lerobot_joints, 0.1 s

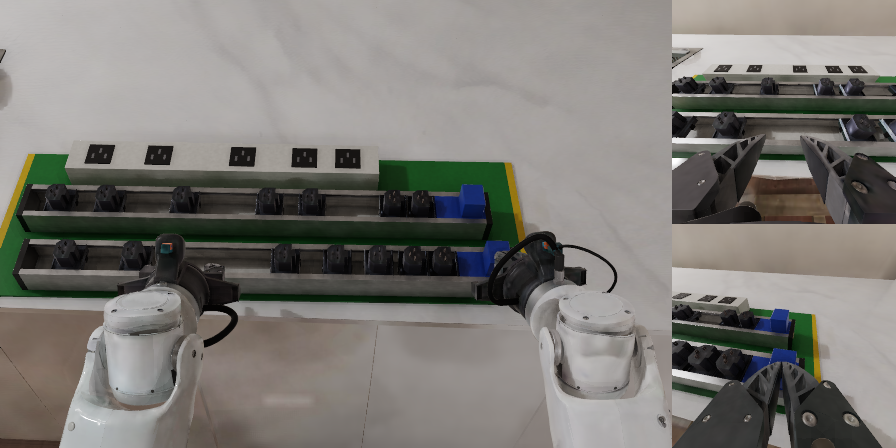R joints -84 -71 93 -100 13 44 10, 549 -256 88, 83 13 -54, 16 -99 0, 0. L joints 82 -83 -82 -107 -17 56 16, 528 172 85, 79 -1 -61, -1 -100 0, 41. Camera -4 -1 884, 61 -2 -79, -2 -100 2
{"right_j1.pos": -83.8, "right_j2.pos": -71.4, "right_j3.pos": 92.8, "right_j4.pos": -99.7, "right_j5.pos": 13.3, "right_j6.pos": 44.4, "right_j7.pos": 10.4, "right_grip.pos": 0, "left_j1.pos": 81.9, "left_j2.pos": -83.2, "left_j3.pos": -82.2, "left_j4.pos": -107.1, "left_j5.pos": -17.2, "left_j6.pos": 56.4, "left_j7.pos": 16.5, "left_grip.pos": 53}

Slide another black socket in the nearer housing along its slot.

{"right_j1.pos": -84.5, "right_j2.pos": -71.4, "right_j3.pos": 92.5, "right_j4.pos": -98.6, "right_j5.pos": 13.2, "right_j6.pos": 45.7, "right_j7.pos": 10.2, "right_grip.pos": 0, "left_j1.pos": 80.6, "left_j2.pos": -89.8, "left_j3.pos": -74.6, "left_j4.pos": -104.9, "left_j5.pos": -17.2, "left_j6.pos": 55.3, "left_j7.pos": 25.4, "left_grip.pos": 52}
